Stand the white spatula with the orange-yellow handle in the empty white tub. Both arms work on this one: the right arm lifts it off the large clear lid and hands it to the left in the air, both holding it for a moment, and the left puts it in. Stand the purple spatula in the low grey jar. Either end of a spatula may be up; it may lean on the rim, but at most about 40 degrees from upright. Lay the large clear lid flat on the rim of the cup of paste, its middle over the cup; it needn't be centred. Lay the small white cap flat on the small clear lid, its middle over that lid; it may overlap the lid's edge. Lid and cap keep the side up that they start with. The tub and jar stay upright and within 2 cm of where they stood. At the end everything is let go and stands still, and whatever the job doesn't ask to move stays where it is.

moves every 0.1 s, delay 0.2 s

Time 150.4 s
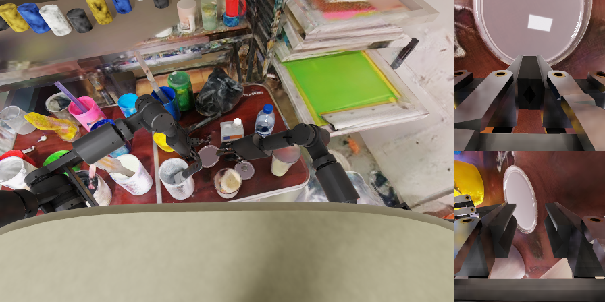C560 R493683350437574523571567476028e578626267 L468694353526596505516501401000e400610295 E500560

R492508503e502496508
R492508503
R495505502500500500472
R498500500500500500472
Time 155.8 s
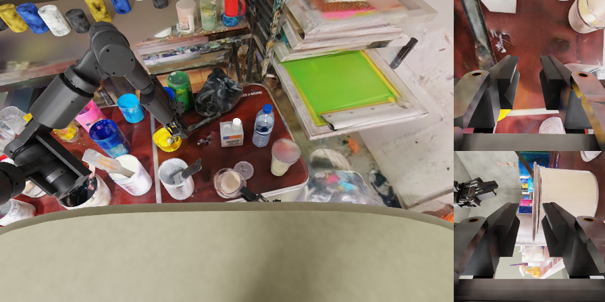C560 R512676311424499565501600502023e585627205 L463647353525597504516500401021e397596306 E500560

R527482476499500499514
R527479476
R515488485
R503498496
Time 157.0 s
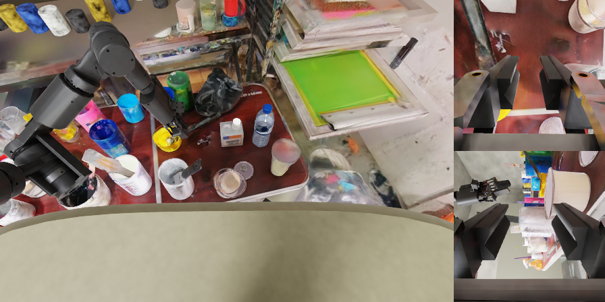C560 R526667299424501565502600501043e595621190 L463647353525597504516500401021e397596306 E500560

hold
hold
hold
hold
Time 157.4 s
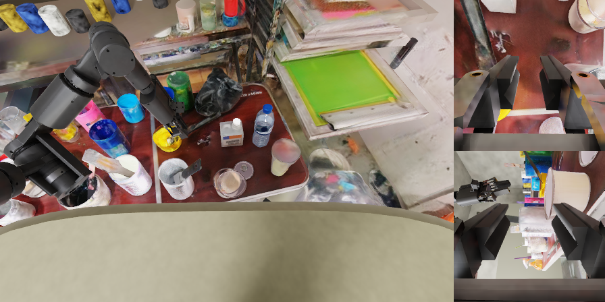C560 R526667299424501565502600501043e595621190 L463647353525597504516500401021e397596306 E500560

done
